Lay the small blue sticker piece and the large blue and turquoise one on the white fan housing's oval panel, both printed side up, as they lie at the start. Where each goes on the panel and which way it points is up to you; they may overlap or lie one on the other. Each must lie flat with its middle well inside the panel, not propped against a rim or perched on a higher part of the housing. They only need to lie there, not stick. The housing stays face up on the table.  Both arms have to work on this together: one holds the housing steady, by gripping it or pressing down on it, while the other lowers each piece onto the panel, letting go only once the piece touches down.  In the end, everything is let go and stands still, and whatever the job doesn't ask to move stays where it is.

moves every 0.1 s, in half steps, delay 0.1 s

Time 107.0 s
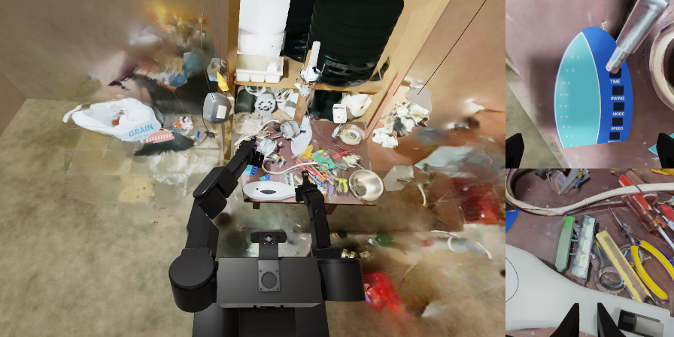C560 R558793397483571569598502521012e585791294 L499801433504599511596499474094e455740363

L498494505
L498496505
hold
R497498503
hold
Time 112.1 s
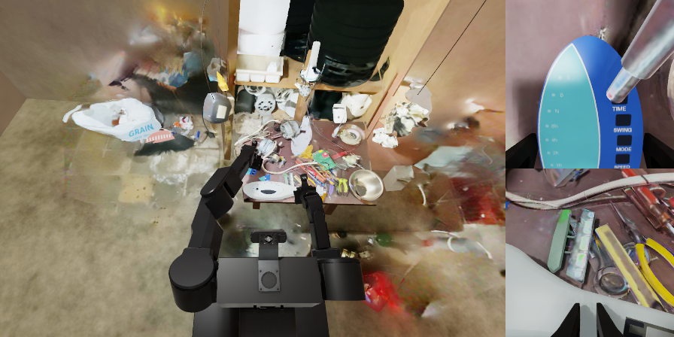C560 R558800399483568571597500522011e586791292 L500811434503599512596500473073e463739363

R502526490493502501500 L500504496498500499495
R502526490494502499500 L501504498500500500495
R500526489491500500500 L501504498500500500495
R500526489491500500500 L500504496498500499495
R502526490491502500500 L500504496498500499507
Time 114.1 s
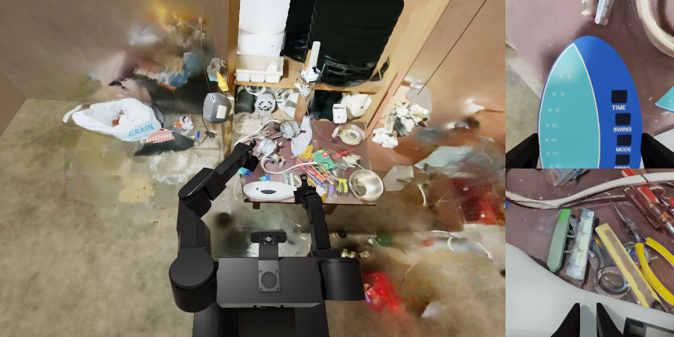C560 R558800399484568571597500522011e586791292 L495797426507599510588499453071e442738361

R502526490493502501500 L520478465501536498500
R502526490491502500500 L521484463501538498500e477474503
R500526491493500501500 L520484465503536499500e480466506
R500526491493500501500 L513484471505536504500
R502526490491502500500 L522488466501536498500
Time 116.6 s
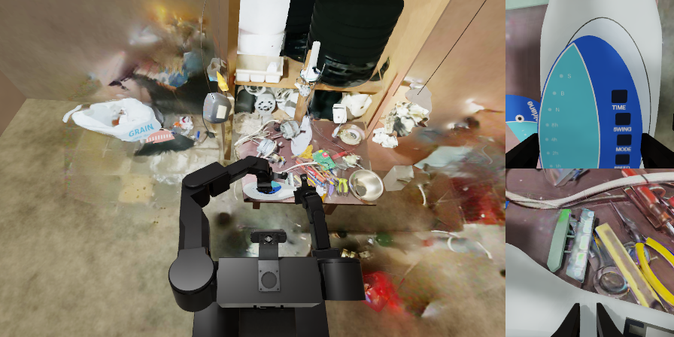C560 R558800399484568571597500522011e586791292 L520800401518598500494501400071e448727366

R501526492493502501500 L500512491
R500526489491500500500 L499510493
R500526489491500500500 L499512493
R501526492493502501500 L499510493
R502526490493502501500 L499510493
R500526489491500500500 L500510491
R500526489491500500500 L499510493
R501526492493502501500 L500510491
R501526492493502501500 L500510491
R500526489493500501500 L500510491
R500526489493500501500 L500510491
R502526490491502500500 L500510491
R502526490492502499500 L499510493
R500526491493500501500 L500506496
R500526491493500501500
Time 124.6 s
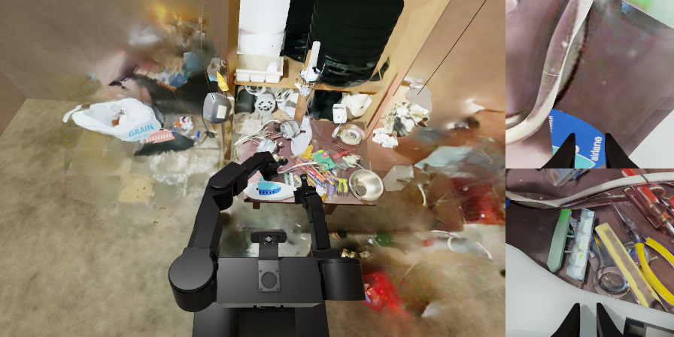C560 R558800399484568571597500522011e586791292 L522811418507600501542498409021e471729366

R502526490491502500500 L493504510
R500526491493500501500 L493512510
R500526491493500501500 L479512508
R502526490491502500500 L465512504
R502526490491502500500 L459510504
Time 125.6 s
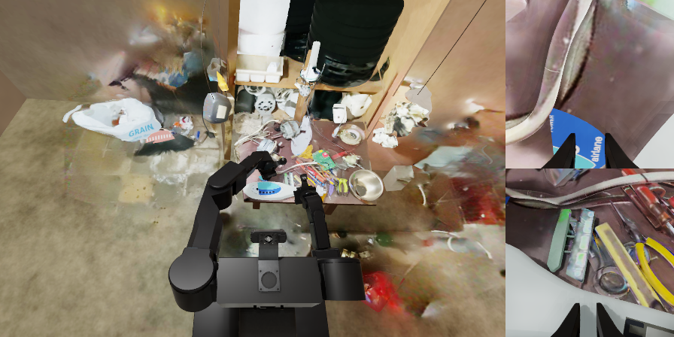C560 R558800399484568571597500522011e586791292 L521811419511599502538498408020e470729366

R500526491493500501500 L415510532501490507500
R502526490491502500500 L412512535501490507500
R502526490491502500500 L411478541500488509505
R500526491493500501500 L412448546501486512505
R500526491493500501500 L440434537503490503516e437474509
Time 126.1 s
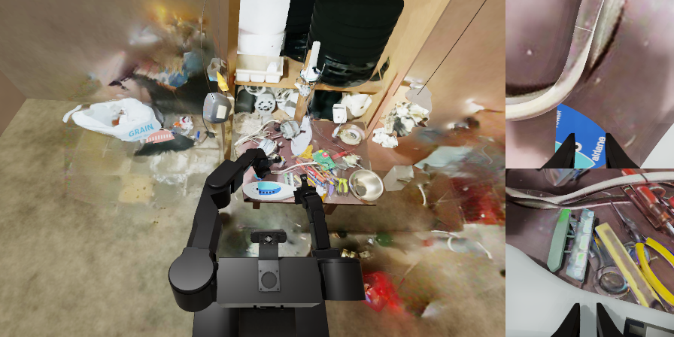C560 R558800399484568571597500522011e586791292 L512811422507600500539497408022e468728367

R502526490491502500500 L479426523506498496513
R502526490491502500500 L509432504506502492520
R500526491493500501500 L504440491505504494514
R500526491493500501500 L494460495505502494520
R502526490491502500500 L488478501504500495513
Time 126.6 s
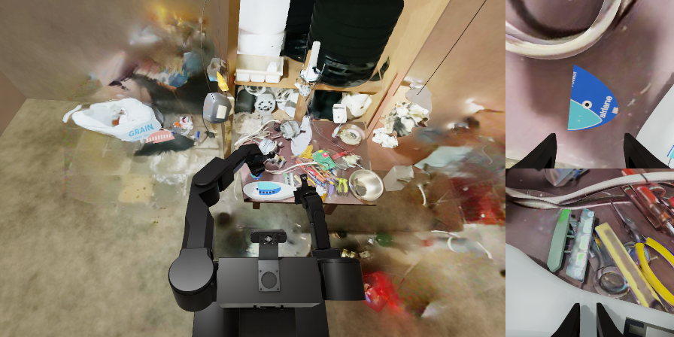C560 R558800399484568571597500522011e586791292 L506802422505600501542499409050e457726367

R502526490491502500500 L494488504503500497508
R500526491493500501500 L497492501
R500526491493500501500 L492490503
R502526490491502500500 L489496504
R502526490491502500500 L489502506
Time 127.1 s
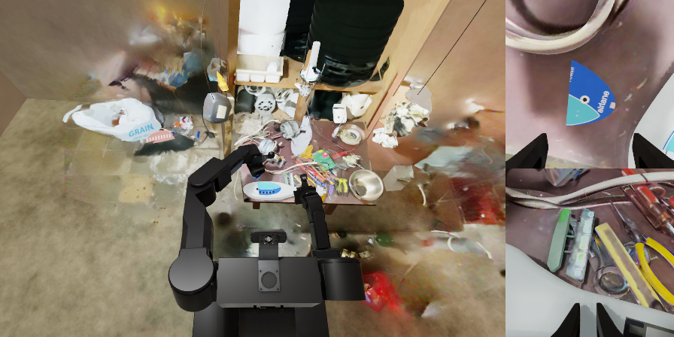C560 R558800399484568571597500522011e586791292 L505802422506600503541500409060e453726367

R500526491493500501500 L490502507
R500526491493500501500 L490496507
R502526490491502500500 L490492509
R502526490491502500500 L491490509
R500526491493500501500 L492490507
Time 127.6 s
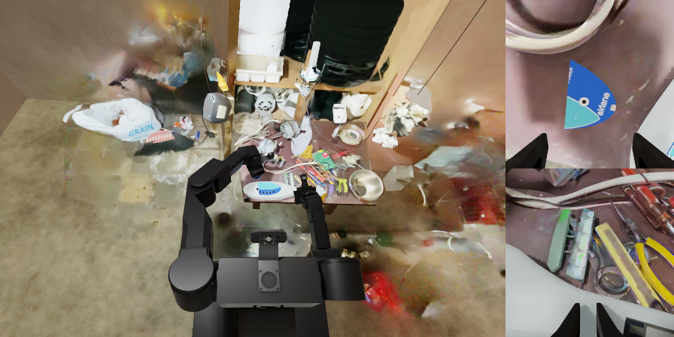C560 R558800399484568571597500522011e586791292 L505803421506600503541500409060e454727367

R500526491493500501500 L491490509
R502526490491502500500 L492490507
R502526490491502500500 L492490507
R500526491493500501500 L492490507
R500526491493500501500 L495490506
R502526490491502500500 L494490508
R502526490491502500500 L492490507
R500526491493500501500 L492490507
R500526491493500501500 L492490507
R502526490491502500500 L495490506
R502526490491502500500 L501506507501510498500
R500526491493500501500 L506520507499518497500
R500526491493500501500 L504526511497512501500
R502526490491502500500 L513520506497510501500
R502526490491502500500 L506512505500506500500
R500526491493500501500 L497508507
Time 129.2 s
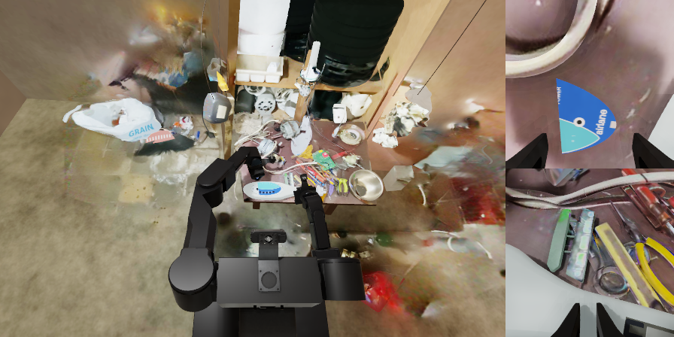C560 R558800399484568571597500522011e586791292 L507809422508600500529498404060e461727367

R500526491493500501500 L492508507
R502526490491502500500 L498508505
R502526490491502500500 L503506503
R500526491493500501500 L504504502
R500526491493500501500 L501504503
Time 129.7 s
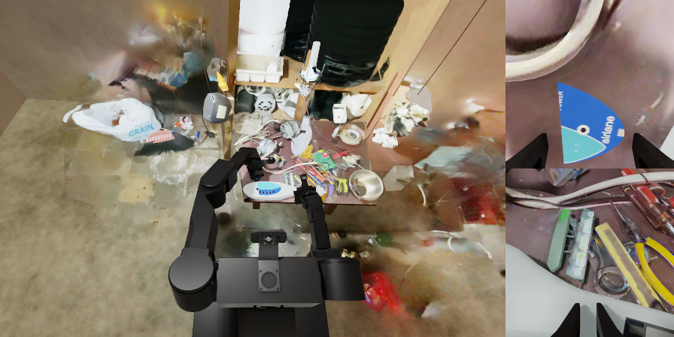C560 R558800399484568571597500522011e586791292 L506811422508600500529498404060e464728367

R502526490491502500500 L501508503
R502526490491502500500 L501512503
R500526491493500501500 L502512501
R500526491493500501500 L500500500500500500500
R502526490491502500500 L500500500500500500500
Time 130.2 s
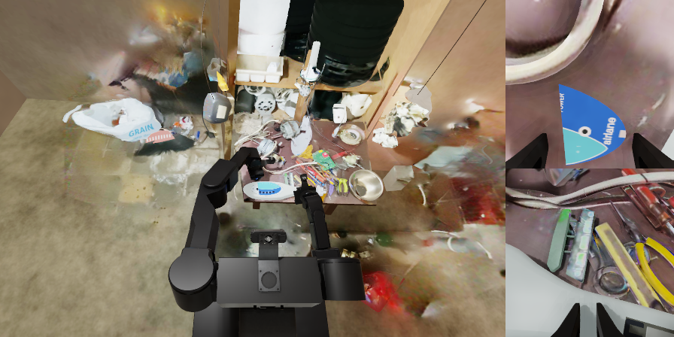C560 R558800399484568571597500522011e586791292 L506811423507600501528499404059e465728367

R502526490491502500500 L503490499
R500526491493500501500 L501490498
R500526491493500501500 L504490500
R502526490491502500500 L501492503
R502526490491502500500 L498492504
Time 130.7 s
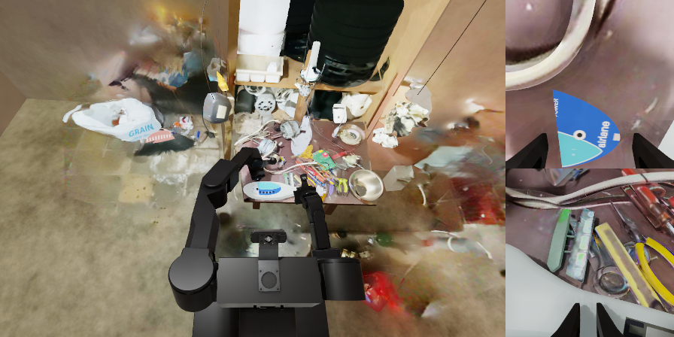C560 R558800399484568571597500522011e586791292 L507811422506600501527499404060e465728367

R500526491493500501500 L498492504
R500526491493500501500 L498494504
R502526490491502500500 L500496504
R502526490491502500500 L500496504
R500526491493500501500 L499498506
R500526491493500501500 L496498505501498498495
R502526490491502500500 L500496504500498500495
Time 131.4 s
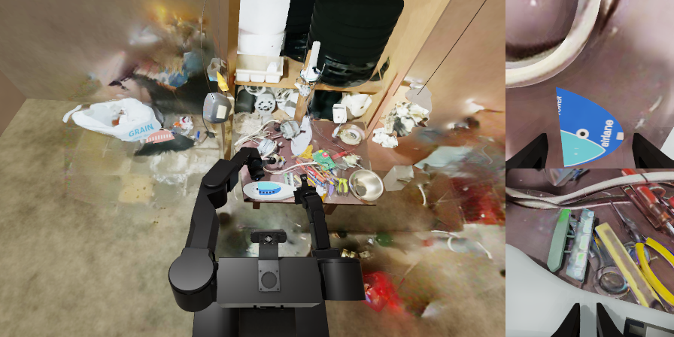C560 R558800399484568571597500522011e586791292 L507811422507600501528499404059e465728367

R502526490491502500500 L501496503500500500495
R500526491493500501500 L501496503501500498495
R500526491493500501500 L502496501501500498495
R502526490491502500500 L502496501500500500495
R502526490491502500500 L503496499498500499495
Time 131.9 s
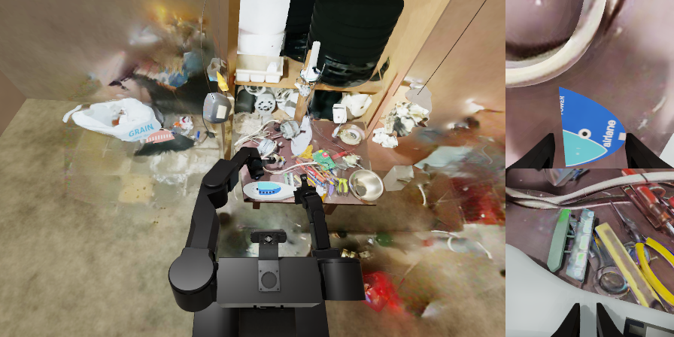C560 R558800399484568571597500522011e586791292 L507811423507600501529499404049e466728367

R500526491493500501500 L502496501499500497495
R500526491493500501500 L502496501501500498495
R502526490491502500500 L502496501500500500495
R502526490491502500500 L503496499499502497495
R500526491493500501500 L502496501501500498495
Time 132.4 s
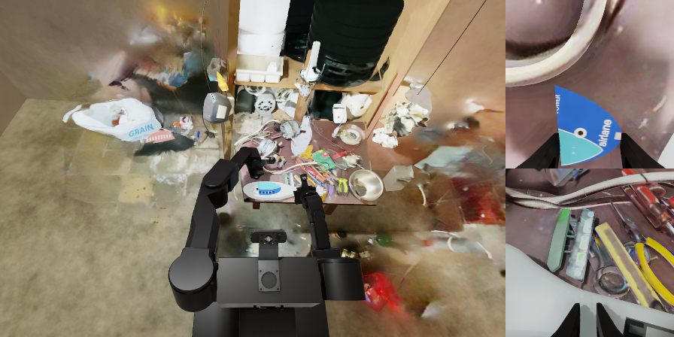C560 R558800399484568571597500522011e586791292 L506811423507600501528499404043e466728367

R500526491493500501500 L502496501500500500495
R502526490491502500500 L502496501501500498507
R502526490491502500500 L502496501
R500526491493500501500
R500526491493500501500 L504496500
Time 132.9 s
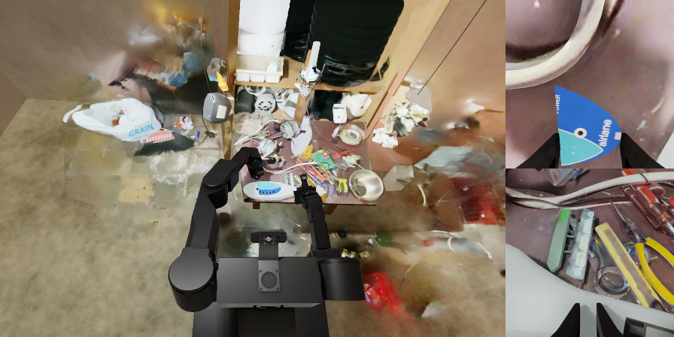C560 R558800399484568571597500522011e586791292 L507811423507600501528499404042e466728367

R502526490491502500500 L504496500
R502526490491502500500
R500526491493500501500 L492462507
R500526491493500501500 L487426514
R502526490491502500500 L496404509
R502526490491502500500 L502390510506498492500
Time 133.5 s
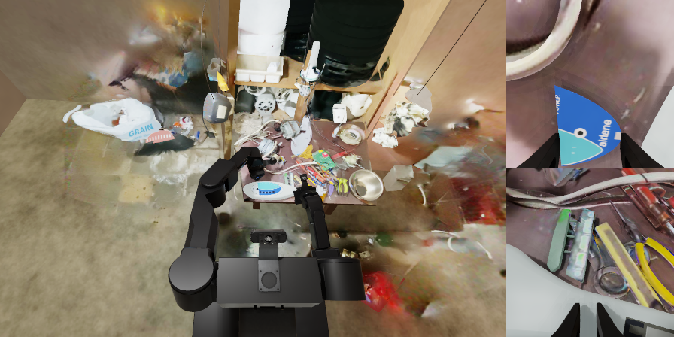C560 R558800399484568571597500522011e586791292 L506807421505600498528497404042e462727367

R500526491493500501500 L526408476505504489500
R500526491493500501500 L540430450502506490500
R502526490491502500500 L548450436502508490500
R502526490491502500500 L547462433502506490500
R500526491493500501500 L531478450501506494500
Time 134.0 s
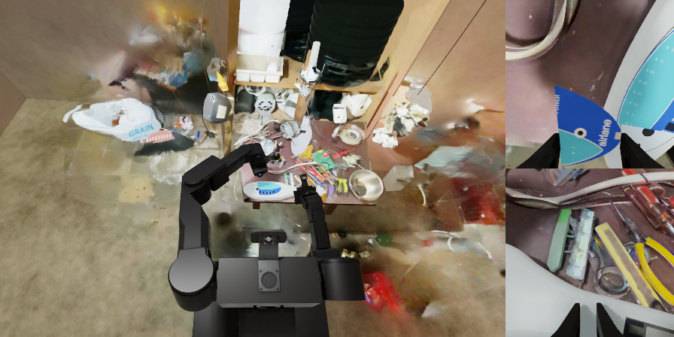C560 R558800399484568571597500522011e586791292 L511792414508600501530499405042e448723367

R500526491493500501500 L529492449499506493500
R502526490491502500500 L529496449501500494500e487492499
R502526490491502500500 L522494455500502496500e490484502
R500526491493500501500 L514506464500506500500
R500526491493500501500 L514506482
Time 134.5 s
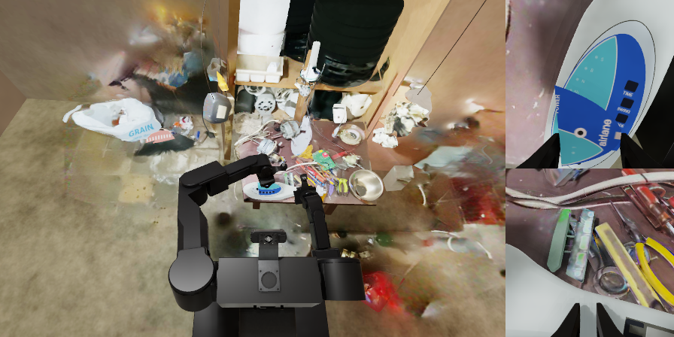C560 R558800399484568571597500522011e586791292 L519794401511599499529496404042e446725366

R502526490491502500500 L516512479
R502526490491502500500 L514514478502502496500
R500526491493500501500 L507518484e502494501
R500526491493500501500 L503514493e505488504
R502526490491502500500 L496504500
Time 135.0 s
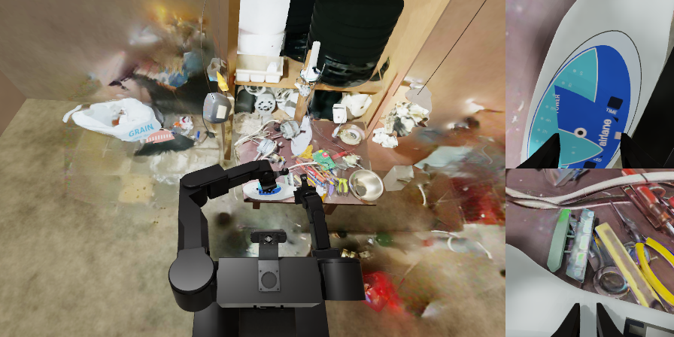C560 R558800399484568571597500522011e586791292 L521799397513599499529495404042e447726366

R502526490491502500500 L502492510
R500526491493500501500 L502494510
R500526491493500501500 L501494512
R502526490491502500500 L500500509
R502526490491502500500 L502502510
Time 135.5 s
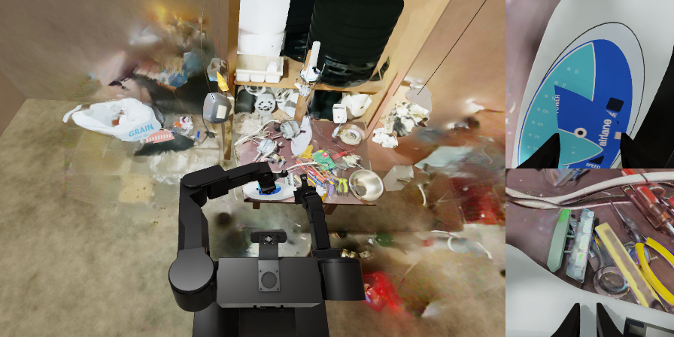C560 R558800399484568571597500522011e586791292 L520801397513599500529496404042e447726366

R500526491493500501500 L504504506
R500526491493500501500 L505500504
R501526492491502500500
R502526490491502500500
R500526491493500501500
R500526491493500501500
R502526490491502500500
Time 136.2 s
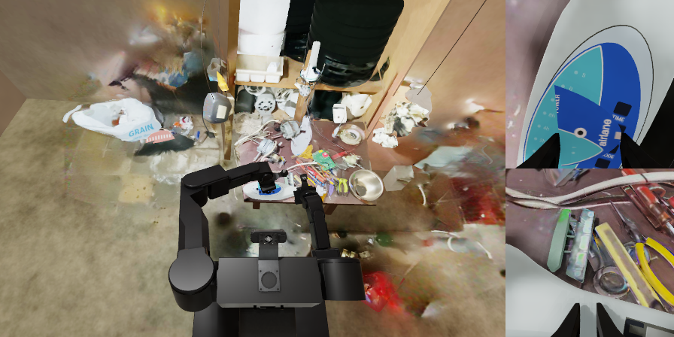C560 R558800399484568571597500522011e586791292 L520802398513599501529497404042e448727366

R502526490491502500500
R500526491493500501500
R500526491493500501500
R502526490491502500500
R502526490491502500500
R500526491493500501500
R500526491493500501500
R502526490491502500500
R502526490491502500500
R500526491493500501500 L497500501500500500514
R500526491493500501500
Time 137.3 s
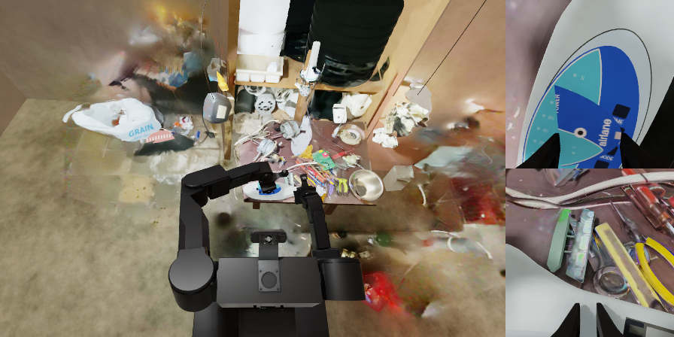C560 R558800399484568571597500522011e586791292 L521802398513599500529497404044e448727366

R502526490491502500500 L496496505
R502526490491502500500 L494492508500500500495
R500526491493500501500 L489470515
R500526491493500501500 L485452519
R498500505491502500500 L487434520505498494513
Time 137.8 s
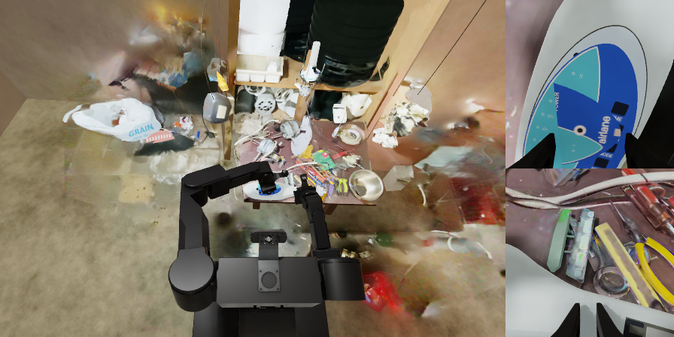C560 R558800399484568571597500522011e586791292 L520801398513599499528495404049e447726366

R494472519491502500500 L491426516507498485513
R492438523 L480432504506498481518
R491410520 L475436502506498481511
R491396511509498504500 L470448498505500485516
R492408503511498505500 L470458500506500487511
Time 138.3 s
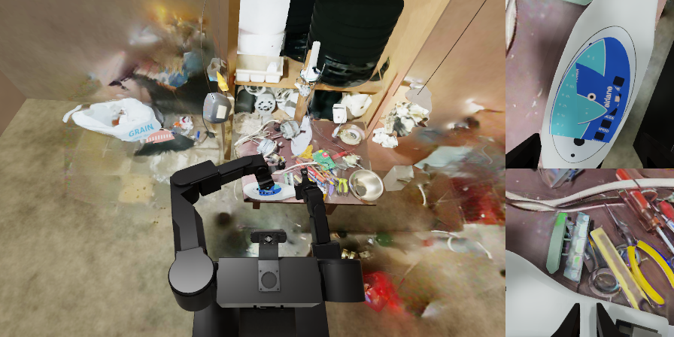C560 R558793400486574565598499522011e586790298 L518788399523597503528496404072e438721366

R496426498509500504500 L472470499505500489507
R498440499506500505500 L477474498504500491500
R498464504506500505500e513492510 L476484500503498493511
R502486505507502503500e517494501 L478490499503498493510
R504504500 L477496498503498493507
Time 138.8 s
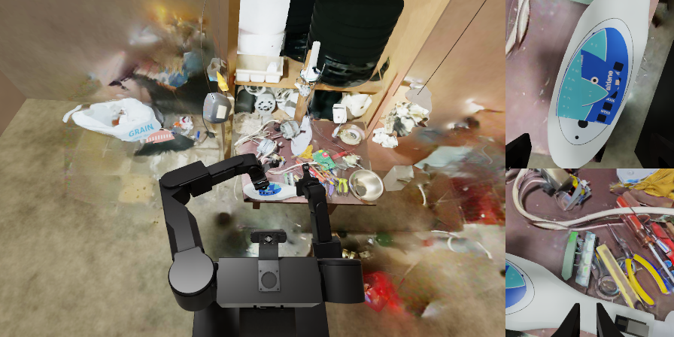C560 R558782399484572567598501522011e587789302 L513783399530595505528496404086e430720363

R495508498 L478496499502500495500
R496514494 L480502495500500496500
R498516495 L482504496500498496500
R498518495 L479502497502498495500
R498514495e514498493 L481500498
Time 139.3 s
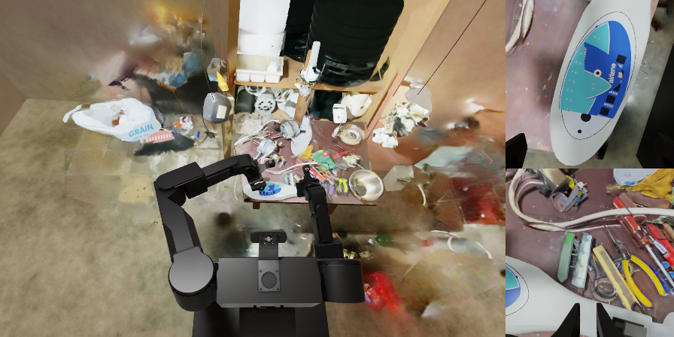C560 R558784399484571569598500522011e589789300 L510784399534594507528496404090e426720362

R497508497e514496498 L486498498
R499504497 L492498499
L495496498
L492498499
L492498499
L492498499
L492498499
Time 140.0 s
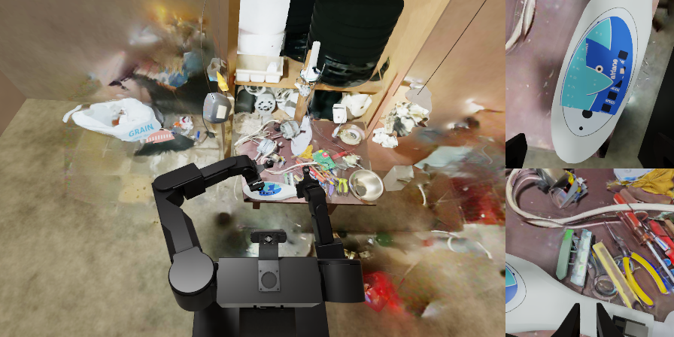C560 R558786399485571569598500522011e590789300 L509784399535593507528497404090e425720361

L492498499
L492498499
L491498500
L494498499
hold
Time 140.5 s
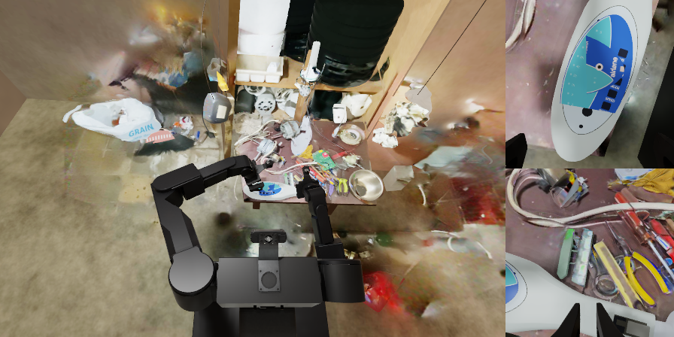C560 R558786399484571569598500522011e590789299 L508784399535593507528497404090e424720360

hold
hold
hold
hold
hold
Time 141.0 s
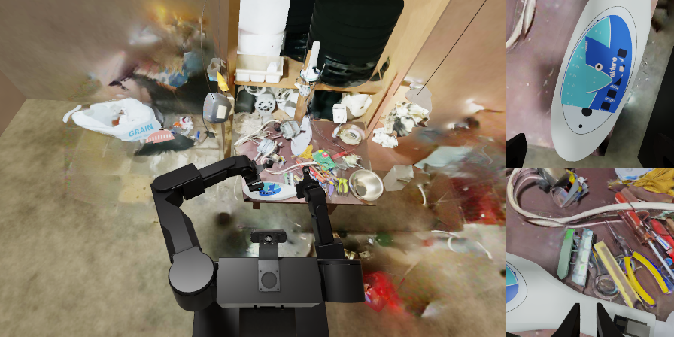C560 R558786399484571569598500522011e590789299 L508783399535593507528497404090e424720360

hold
hold
hold
hold
hold
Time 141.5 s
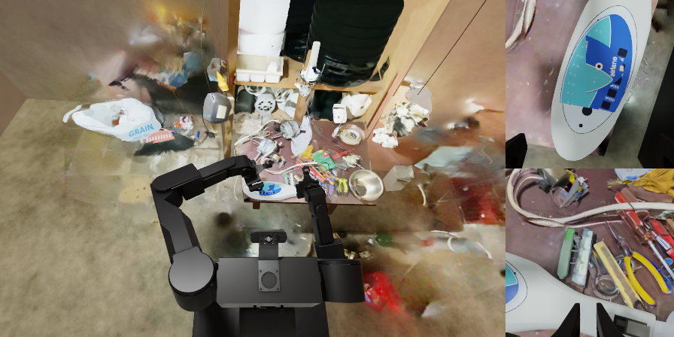C560 R558786399484571569598500522011e590789299 L508783399536593507528497404090e423720360

hold
hold
hold
